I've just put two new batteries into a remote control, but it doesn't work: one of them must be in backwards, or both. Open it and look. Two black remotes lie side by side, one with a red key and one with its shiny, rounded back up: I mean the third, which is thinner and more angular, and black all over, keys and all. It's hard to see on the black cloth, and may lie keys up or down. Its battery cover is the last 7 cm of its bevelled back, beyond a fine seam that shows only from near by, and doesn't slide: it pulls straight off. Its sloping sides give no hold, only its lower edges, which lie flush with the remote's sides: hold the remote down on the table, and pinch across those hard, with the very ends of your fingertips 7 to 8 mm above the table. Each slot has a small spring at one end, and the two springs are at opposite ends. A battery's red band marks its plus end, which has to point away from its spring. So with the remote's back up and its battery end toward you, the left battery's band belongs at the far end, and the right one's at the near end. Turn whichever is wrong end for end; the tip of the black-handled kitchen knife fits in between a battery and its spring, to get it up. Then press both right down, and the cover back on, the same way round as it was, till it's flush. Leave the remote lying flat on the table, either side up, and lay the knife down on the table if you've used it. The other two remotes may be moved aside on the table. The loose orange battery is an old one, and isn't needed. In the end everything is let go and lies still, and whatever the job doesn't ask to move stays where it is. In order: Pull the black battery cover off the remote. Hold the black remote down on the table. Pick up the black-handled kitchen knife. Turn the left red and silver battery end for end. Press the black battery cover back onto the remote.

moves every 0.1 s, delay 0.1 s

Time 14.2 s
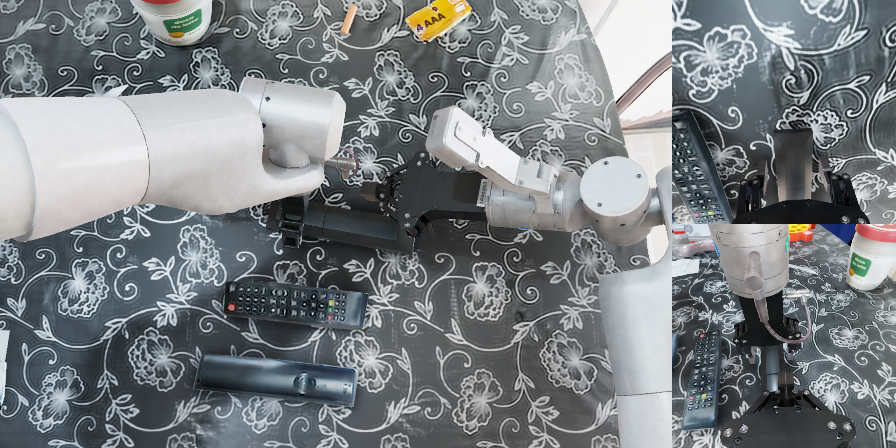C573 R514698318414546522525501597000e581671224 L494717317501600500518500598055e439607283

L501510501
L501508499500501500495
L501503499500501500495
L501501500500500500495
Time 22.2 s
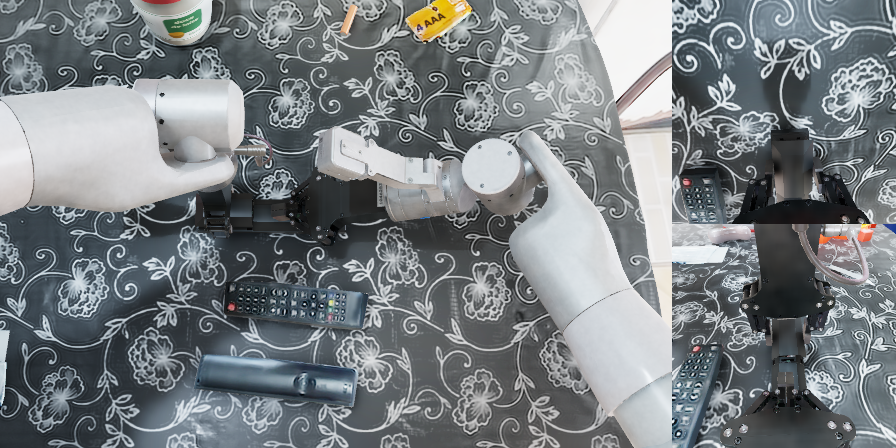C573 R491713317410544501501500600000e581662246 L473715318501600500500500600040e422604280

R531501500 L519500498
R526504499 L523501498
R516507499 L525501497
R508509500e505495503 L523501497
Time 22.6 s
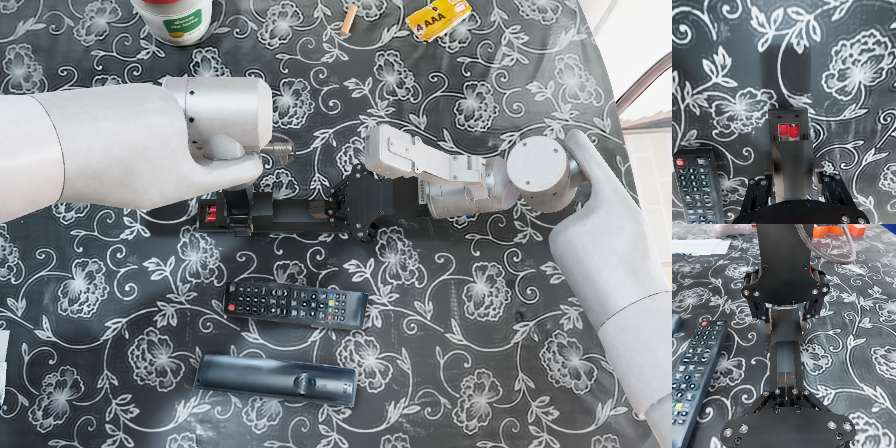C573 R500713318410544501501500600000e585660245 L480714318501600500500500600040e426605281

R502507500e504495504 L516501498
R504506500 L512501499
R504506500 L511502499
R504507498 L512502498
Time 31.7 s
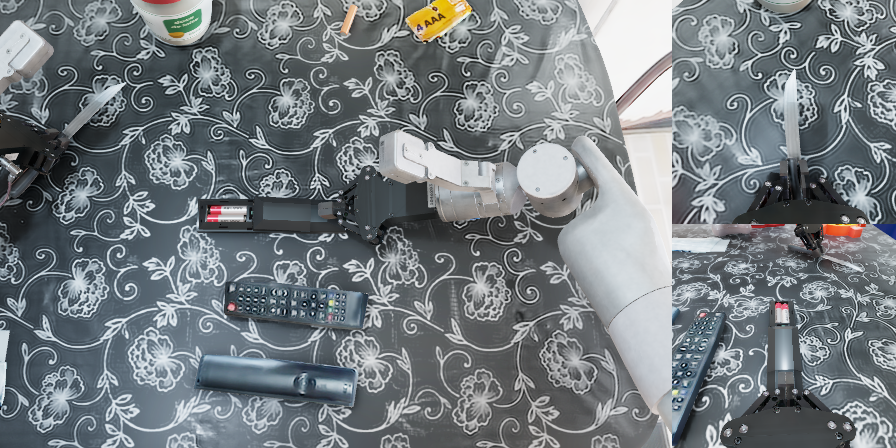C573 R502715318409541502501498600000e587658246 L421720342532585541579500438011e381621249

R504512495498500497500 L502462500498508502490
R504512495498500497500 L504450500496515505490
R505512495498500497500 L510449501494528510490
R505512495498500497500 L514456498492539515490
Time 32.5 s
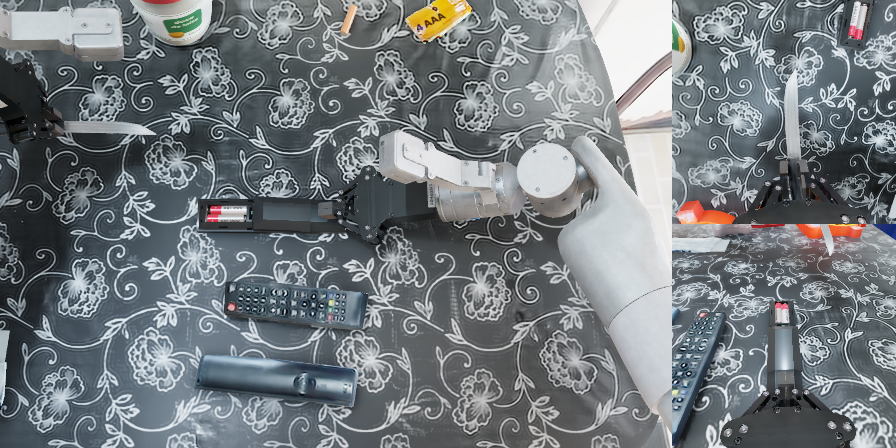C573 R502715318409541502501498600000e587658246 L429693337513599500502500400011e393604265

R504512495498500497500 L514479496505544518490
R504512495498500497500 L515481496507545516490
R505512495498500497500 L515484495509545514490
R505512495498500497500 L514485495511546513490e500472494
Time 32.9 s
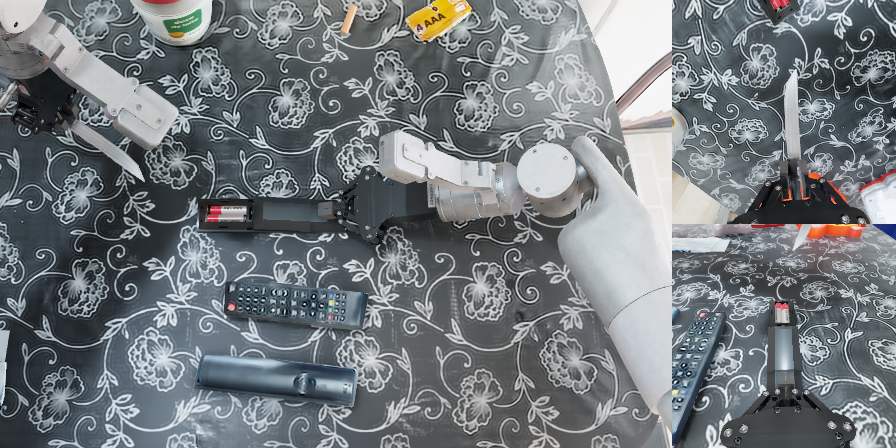C573 R502715318409541502501498600000e587658246 L433687335491599506448500415011e398595268

R504512495498500497500 L515487494513546510490e492474488
R504512495498500497500 L513487494515545508490
R505512495498500497500 L514490492515544504490
R505512495498500497500 L516491491515545502490
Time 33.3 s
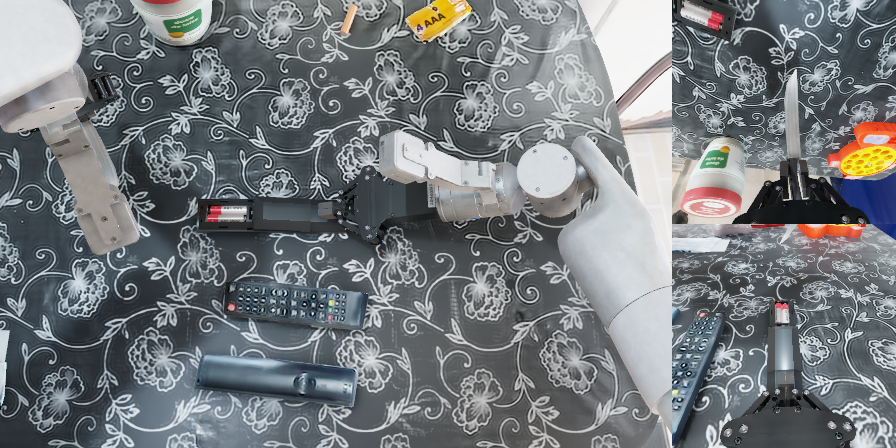C573 R502715318409541502501498600000e587658246 L440682334491592538403501475011e393588261

R504512495498500497500 L518493489515544498490e461515466
R504512495498500497500 L520495487514544495490e459524462
R505512495498500497500 L521499484512543491490
R505512495498500497500 L523500483510543489490
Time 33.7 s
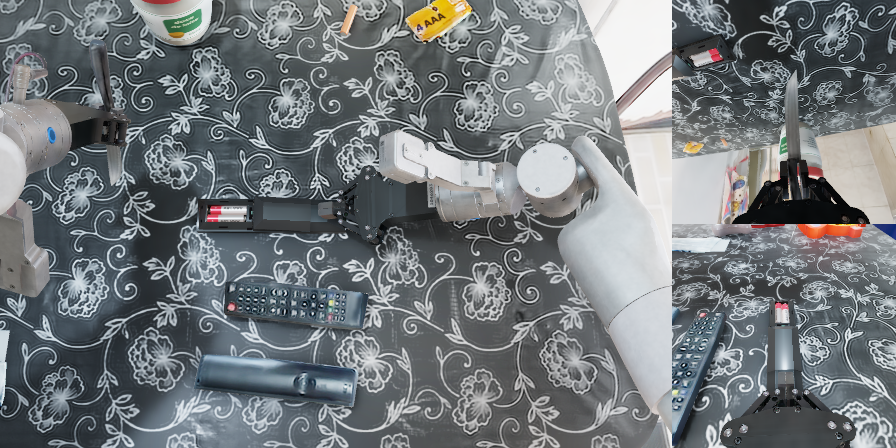C573 R502715318409541502501498600000e587658246 L450679331528580553409504542011e381593249

R504512495498500497500 L522503483506542487490
R504512495498500497500 L523504485505543486490e497518500
R505512495498500497500 L522507486503543486490e508519517
R505512495498500497500 L522509486500541486490
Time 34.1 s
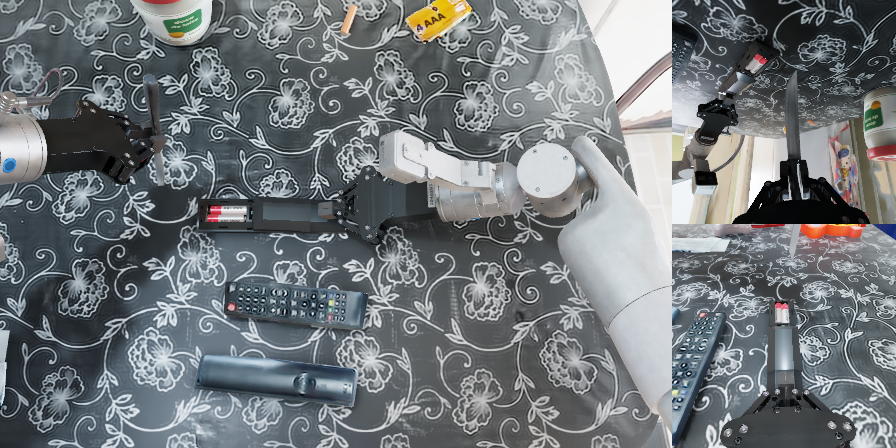C573 R502715318409541502501498600000e587658246 L461680324569566528453512588011e380599248

R504512495498500497500 L518512490499534489490
R504512495498500497500 L513514495499528492490
R505512495498500497500 L506518498499519495490
R505512495498500497500 L502520501500511497490
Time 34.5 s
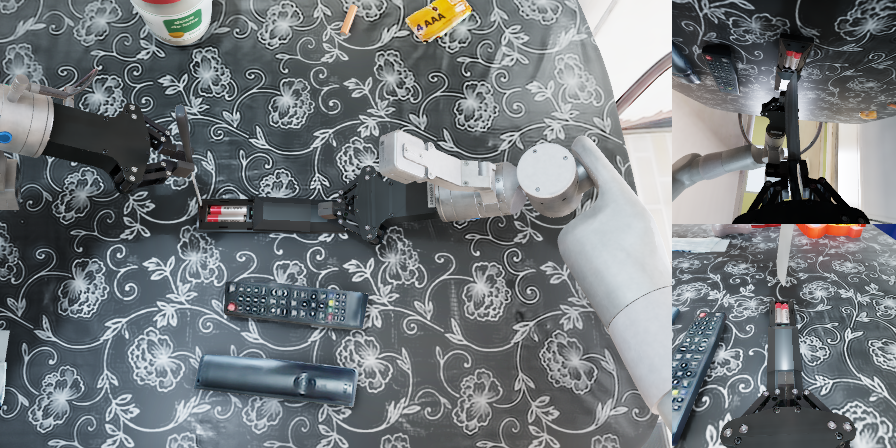C573 R502715318409541502501498600000e587658246 L467684320583556497493516598011e387604259

R504512495498500497500 L499513501500505499490
R504512495498500497500 L500504502
R505512495498500497500 L500498502
R505512495498500497500 L500498502
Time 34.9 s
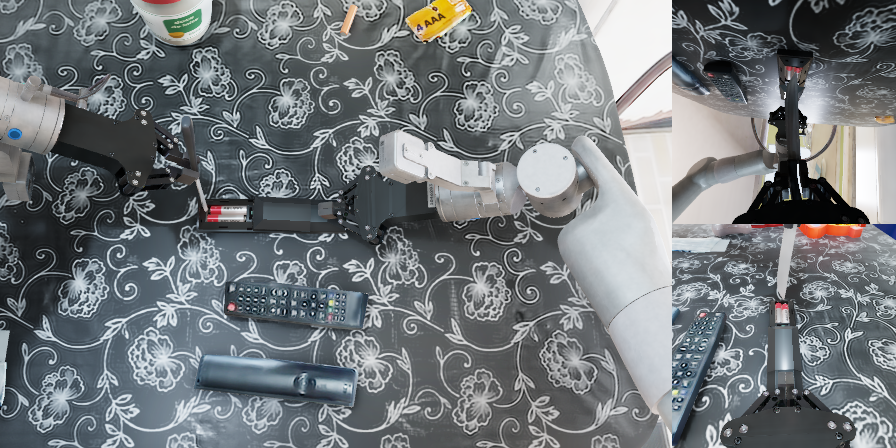C573 R502715318409541502501498600000e587658246 L468689320583555491500516599011e391608264

R504512495498500497500 L500498501
R504512495498500497500 L500498501
R505512495498500497500
R505512495498500497500
R504512495498500497500
R504512495498500497500
R505512495498500497500 L498501501
R505512495498500497500 L497503501
R504512495498500497500 L497504501
R504512495498500497500 L499504500
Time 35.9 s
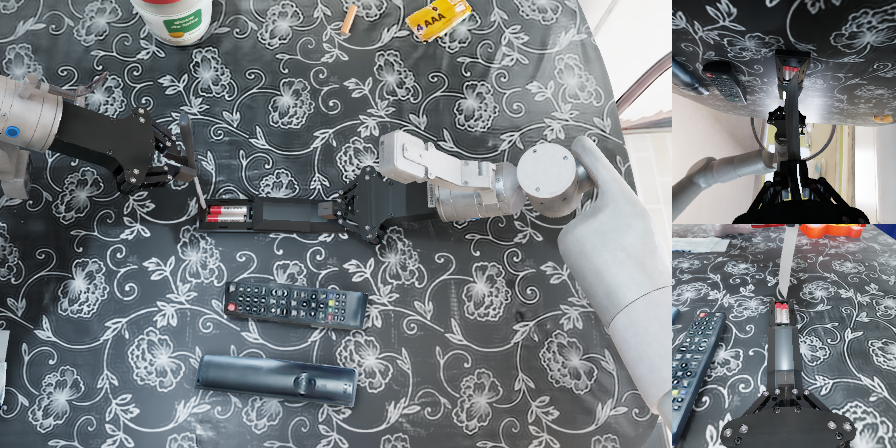C573 R502715318409541502501498600000e587658246 L467689321583555491500516599011e391609264

R505512495498500497500 L500503500
R505512495498500497500 L501502500
R504512495498500497500
R504512495498500497500
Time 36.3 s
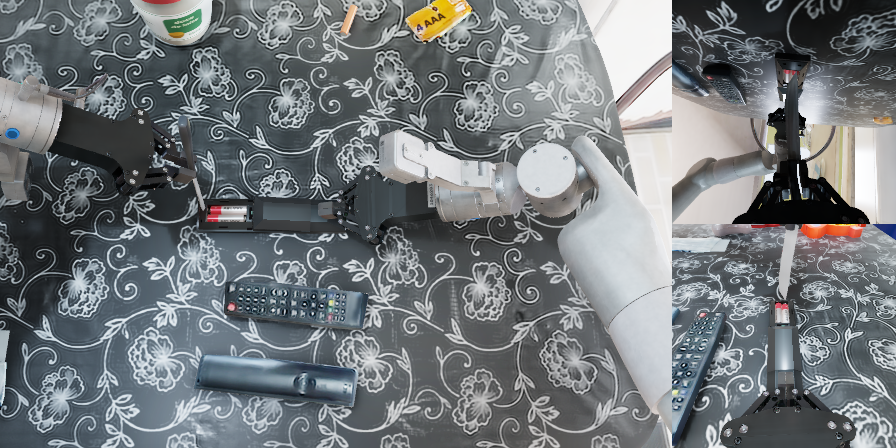C573 R502715318409541502501498600000e587658246 L467690321583555491500516599011e392609264

R505512495498500497500
R505512495498500497500
R504512495498500497500
R504512495498500497500
R505512495498500497500
R505512495498500497500 L501500500
R504512495498500497500 L502500499
R504512495498500497500
R505512495498500497500 L501500499
R505512495498500497500 L500501500
R504512495498500497500
R504512495498500497500 L499502500
R505512495498500497500 L499502500
R505512495498500497500 L500502500
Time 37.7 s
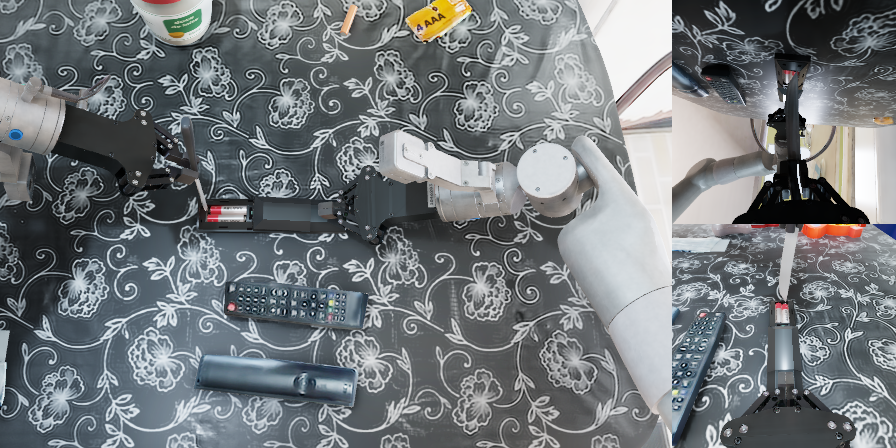C573 R502715318409541502501498600000e587658246 L467690321583555491500516599011e392609264

R504512495498500497500 L500503500
R504512495498500497500 L500504500
R505512495498500497500 L501505500
R505512495498500497500 L501507500
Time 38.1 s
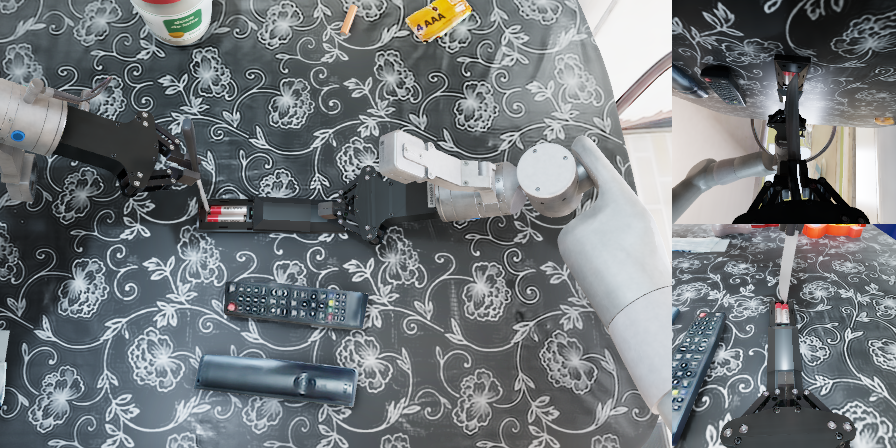C573 R502715318409541502501498600000e587658246 L468691321583555491500516599011e392610264

R504512495498500497500 L500508500
R504512495498500497500 L500507499
R505512495498500497500 L500505500
R505512495498500497500 L500503500
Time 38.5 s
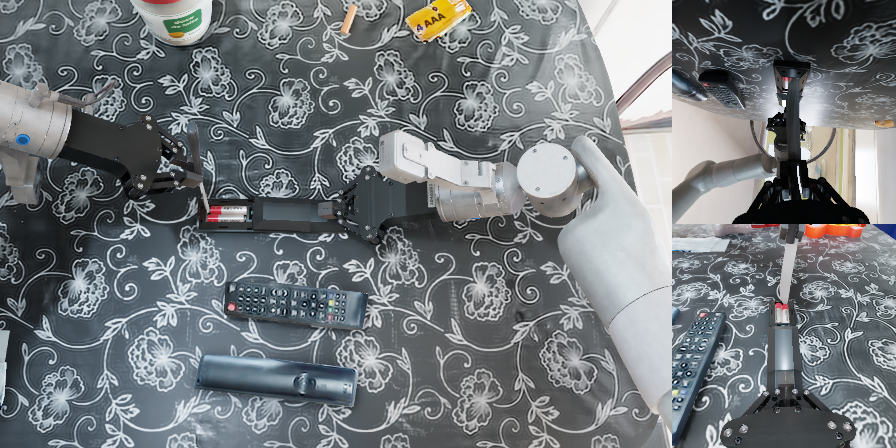C573 R502715318409541502501498600000e587658246 L468693321583555491500516599011e393611265

R504512495498500497500 L500503500
R504512495498500497500 L500501500
R505512495498500497500 L500499499
R505512495498500497500 L501497499
R504512495498500497500 L501496499
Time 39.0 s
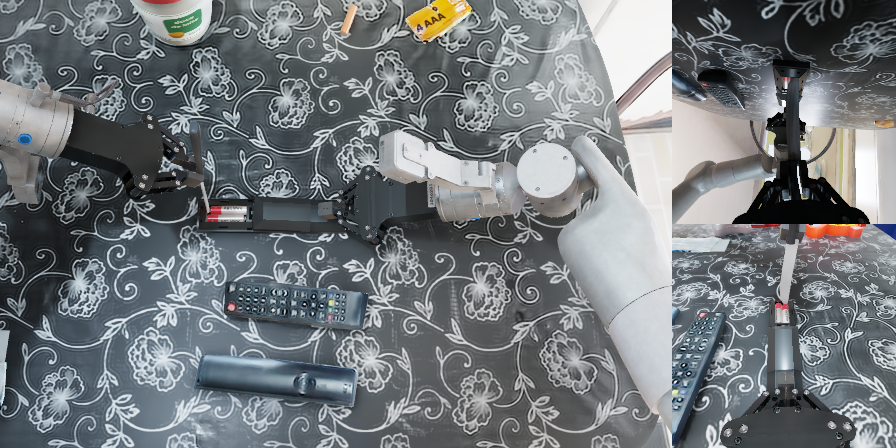C573 R502715318409541502501498600000e587658246 L469693321583555491500516599011e393611265

R504512495498500497500 L501496499
R505512495498500497500 L501495500
R505512495498500497500 L501495500
R504512495498500497500 L501494500
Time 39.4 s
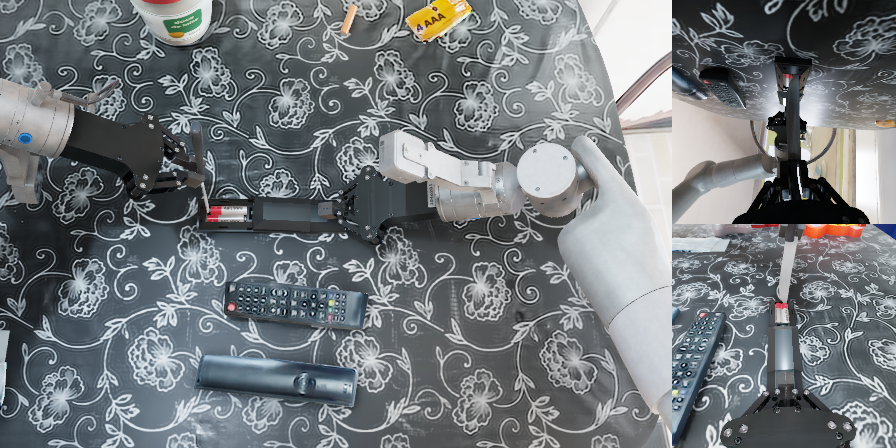C573 R502715318409541502501498600000e587658246 L469691320583555491500516599011e393610265

R504512495498500497500 L502494499
R505512495498500497500 L502495500
R505512495498500497500 L502496500
R504512495498500497500 L501496500
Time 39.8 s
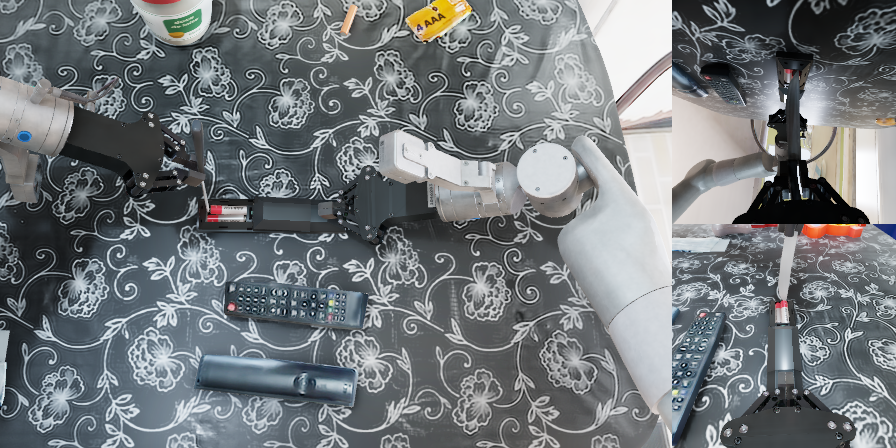C573 R502715318409541502501498600000e587658246 L469690320583556491500516599011e392609264

R504512495498500497500 L500494500
R505512495498500497500 L498493500
R505512495498500497500 L498491501
R504512495498500497500 L498491501
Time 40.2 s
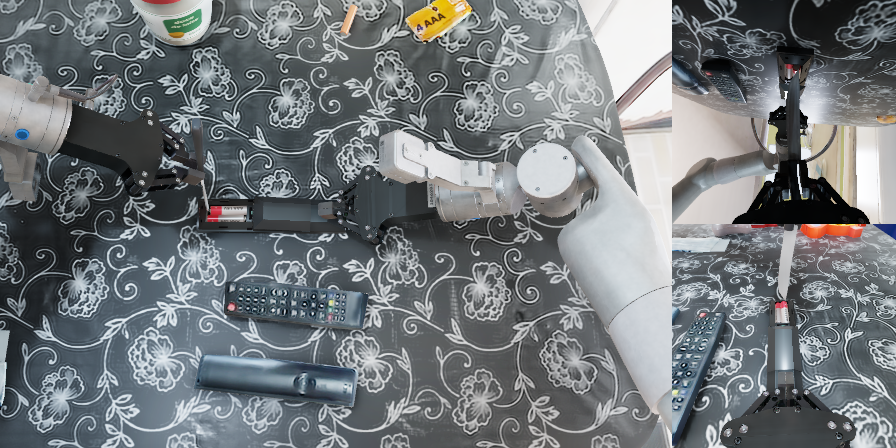C573 R502715318409541502501498600000e587658246 L469689320583555491500516599011e392608264

R504512495498500497500 L499494501
R505512495498500497500 L499497500
R505512495498500497500
R504512495498500497500
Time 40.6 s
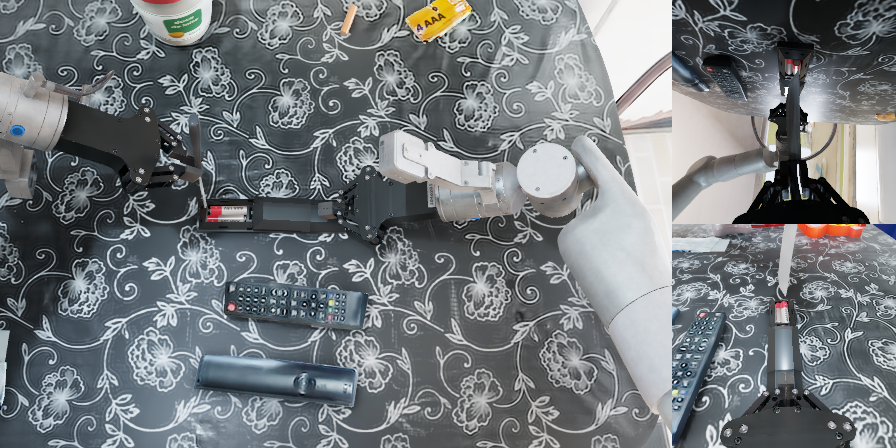C573 R502715318409541502501498600000e587658246 L469687320583555491500516599011e390607263

R504512495498500497500
R505512495498500497500
R505512495498500497500
R504512495498500497500
R504512495498500497500
R505512495498500497500
R505512495498500497500 L499491501500493501490
R504512495498500497500 L498483502500487503490
R504512495498500497500 L489483506502477507490
R505512495498500497500 L483487510502469510490
R505512495498500497500 L475490510500462512490
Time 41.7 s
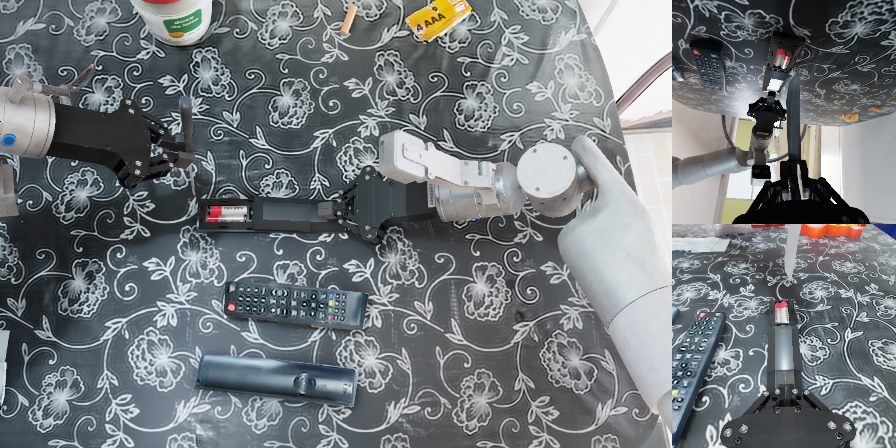C573 R502715318409541502501498600000e587658246 L466682323578562513473514595011e383602254

R504512495498500497500 L473492511499459513490
R504512495498500497500 L473494510496459514490
R505512495498500497500 L478495510495463511490
R505512495498500497500 L487497506497477508490e501504503
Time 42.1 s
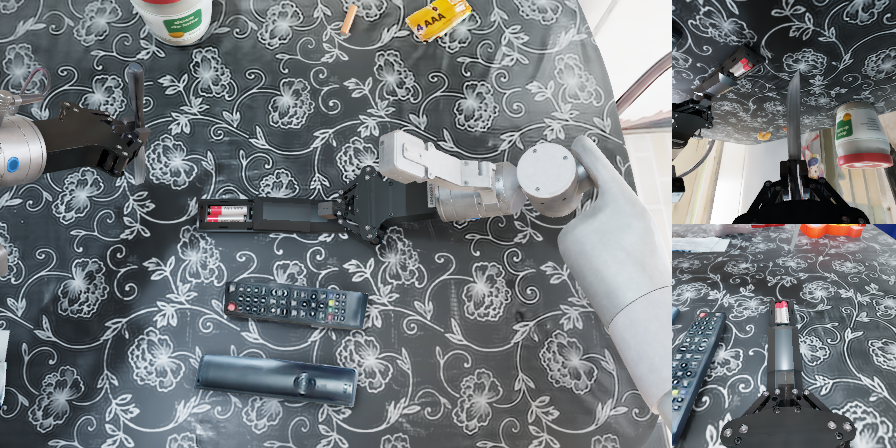C573 R502715318409541502501498600000e587658246 L453680328544575548421508561011e376599243

R504512495498500497500 L487500505493474507490e507505513
R504512495498500497500 L481503507489461508490
R505512495498500497500 L483504507486457507490
R505512495498500497500 L483505509485457505490
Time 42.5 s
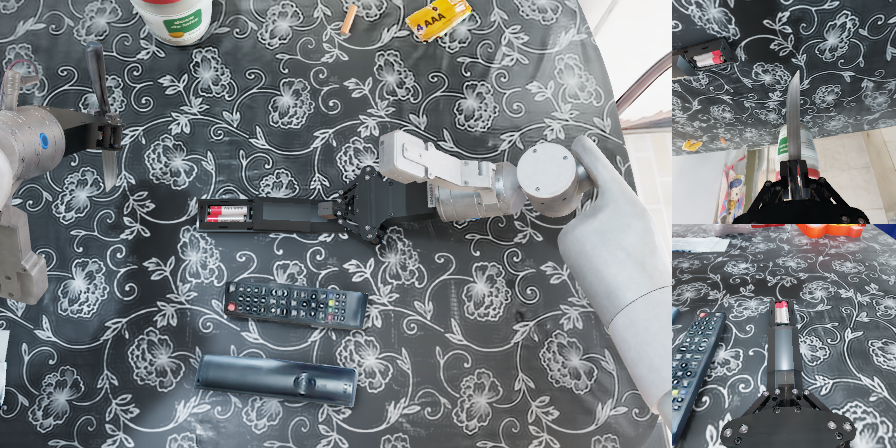C573 R502715318409541502501498600000e587658246 L445680331511585551401504515011e380599250

R504512495498500497500 L485505510485457502490
R504512495498500497500 L487506509485457499490
R505512495498500497500 L488508508486457495490
R505512495498500497500 L488510507487456492490
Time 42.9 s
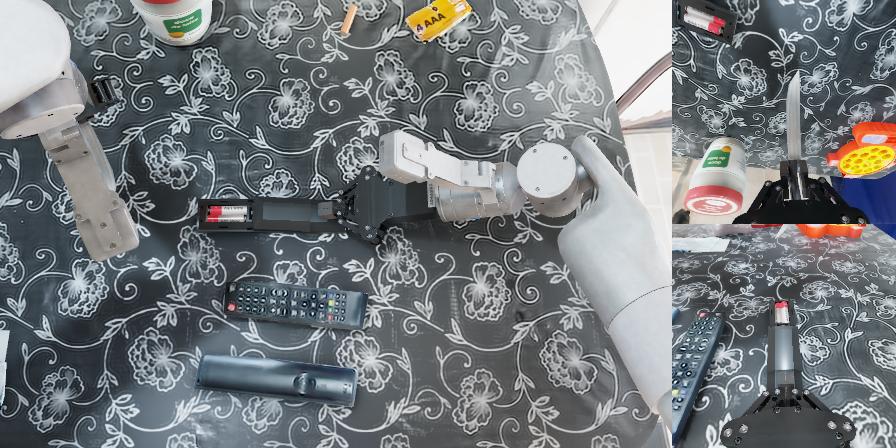C573 R502715318409541502501498600000e587658246 L438682333485596524416501445011e392599264

R504512495498500497500 L487512507488456489490
R504512495498500497500 L488513507489456488490e511507509
R505512495498500497500 L487516506491456486490e503508503
R505512495498500497500 L485517508493456485490
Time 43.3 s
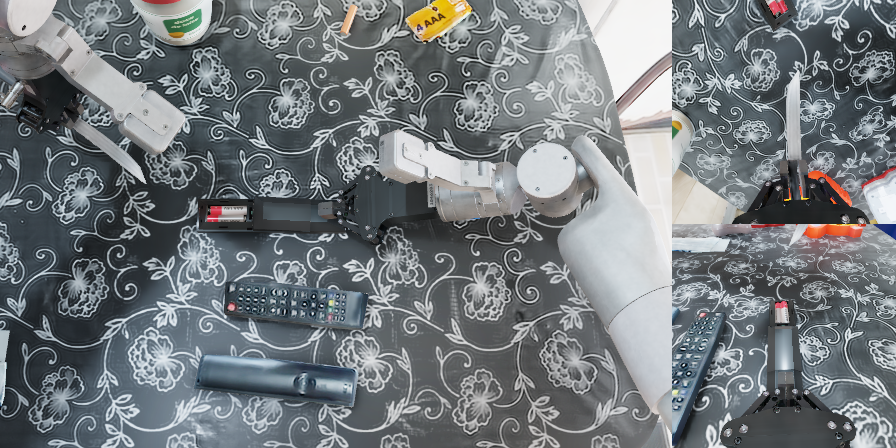C573 R502715318409541502501498600000e587658246 L434687335497600502466501406011e395603267

R504512495498500497500 L483521507496456482490
R504512495498500497500 L482523508499456482490
R505512495498500497500 L481527506502457481490
R505512495498500497500 L481529506504457480490
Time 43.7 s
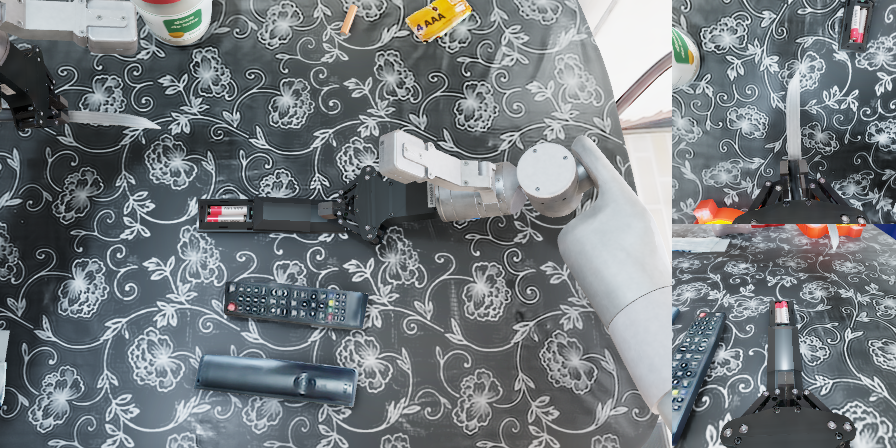C573 R502715318409541502501498600000e587658246 L429694339520598507522502403011e390610262

R504512495498500497500 L480534503506459482490
R504512495498500497500 L482537503508462485490
R505512495498500497500 L488540498506473490490
R505512495498500497500 L491542495503484494490
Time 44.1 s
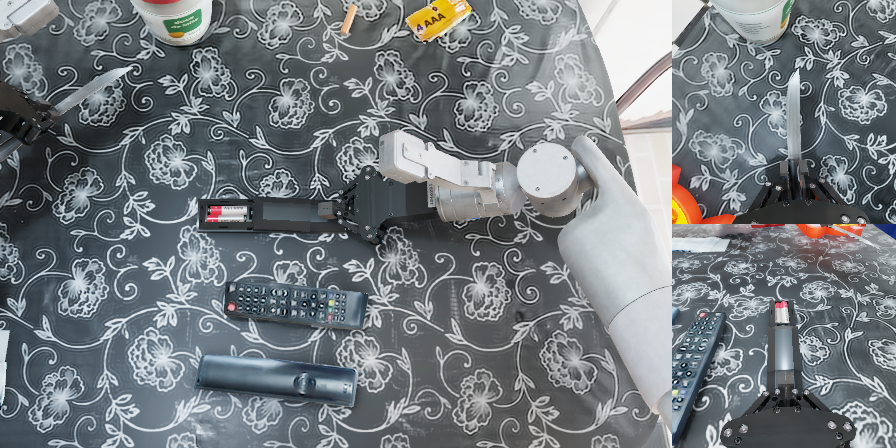C573 R502715318409541502501498600000e587658246 L422705343532588535572501430011e381622249

R504512495498500497500 L498534496501493497490
R504512495498500497500 L498527496
R505512495498500497500 L502518499
R505512495498500497500 L501514498
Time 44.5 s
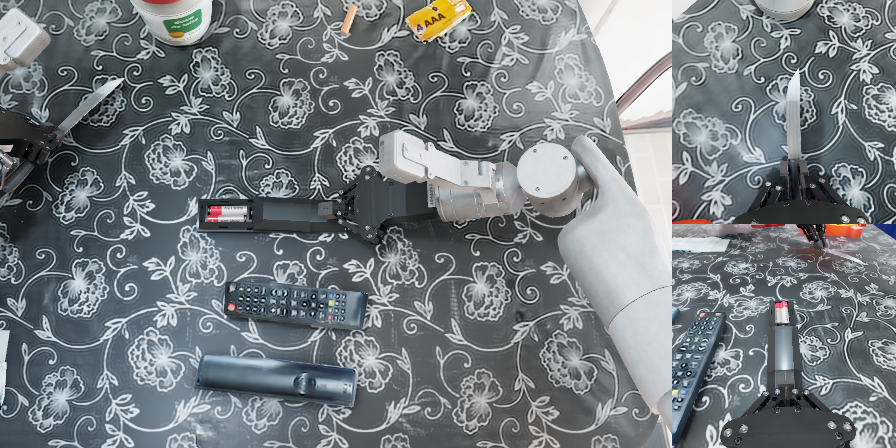C573 R502715318409541502501498600000e587658246 L421717343532586540579500438011e381628246

R504512495498500497500 L501509498500500500514
R504512495498500497500 L501505498500500500512e501506498
R505512495498500497500 L500503498499500500509
R505512495498500497500 L502503498
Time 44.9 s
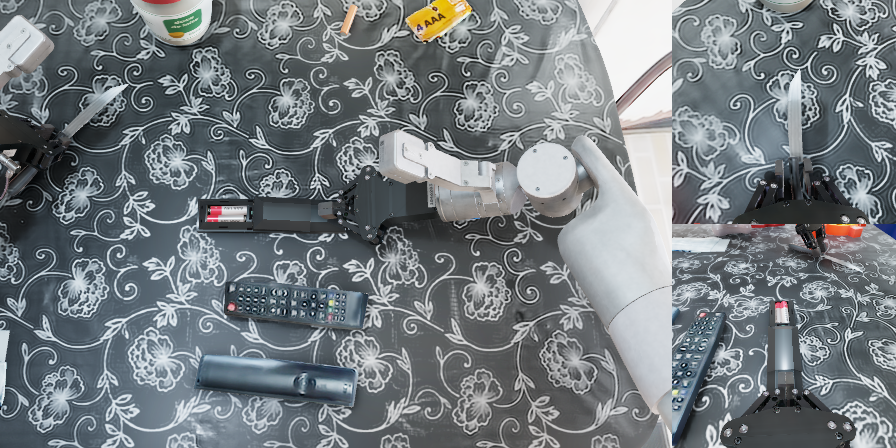C573 R502715318409541502501498600000e587658246 L420719343531586541579501438021e382630246

R504512495498500497500 L502503498
R504512495498500497500 L501503498
R505512495498500497500 L500502498
R505512495498500497500
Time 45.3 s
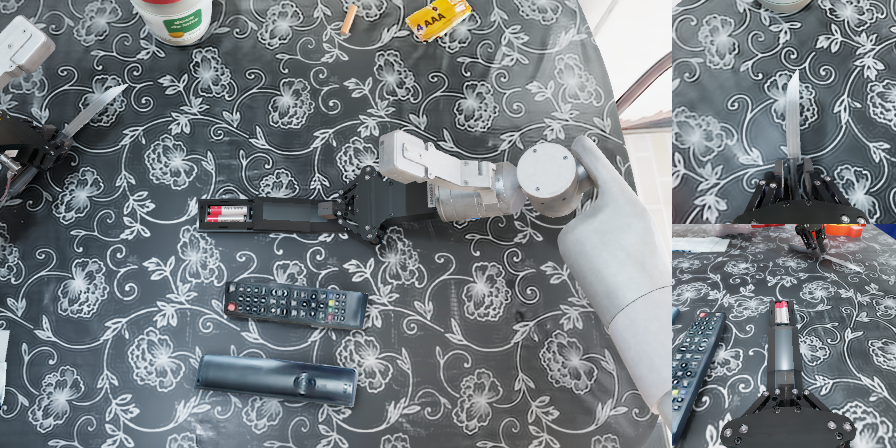C573 R502715318409541502501498600000e587658246 L421719343531586540579500438022e382630246

R504512495498500497500
R504512495498500497500
R505512495498500497500
R505512495498500497500
R504512495498500497500
R504512495498500497500
R505512495498500497500
R505512495498500497500 L500489501
R504512495498500497500 L500479500
R504512495498500497500 L512472492497511505500
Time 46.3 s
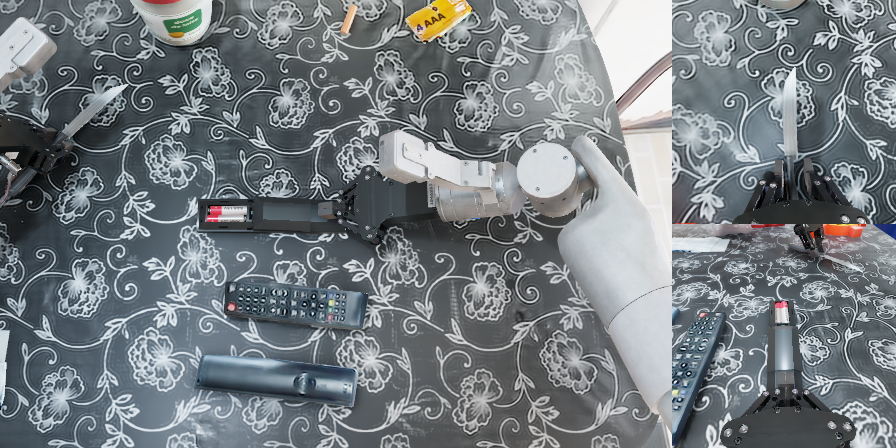C573 R502715318409541502501498600000e587658246 L421718342531587539579499438022e382629246

R505512495498500497500 L524473482493521509500
R505512495498500497500 L540481475491530513493
R504512495498500497500 L546491470490536517493
R504512495498500497500 L552498467491538520495
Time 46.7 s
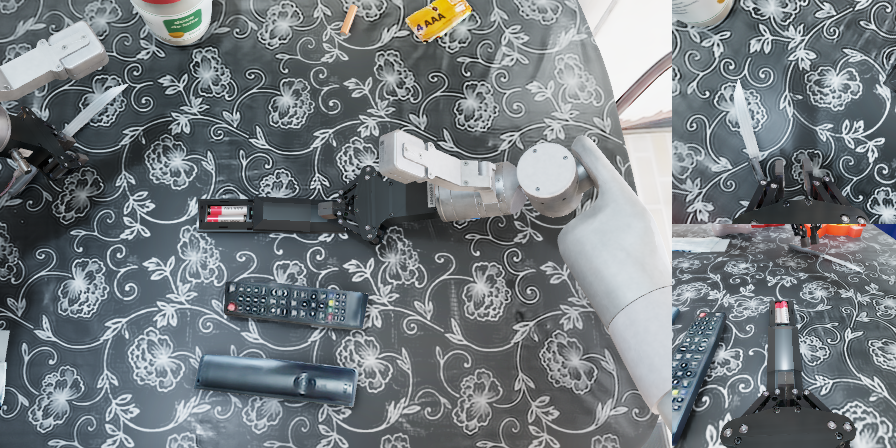C573 R502715318409541502501498600000e587658246 L432711333527595517554500416018e384623252

R505512495498500497500 L552500468494538521500
R505512495498500497500 L553503472497533518500e540495534
R504512495498500497500 L553505477499526515500e542500529
R504512495498500497500 L550508485499514507500
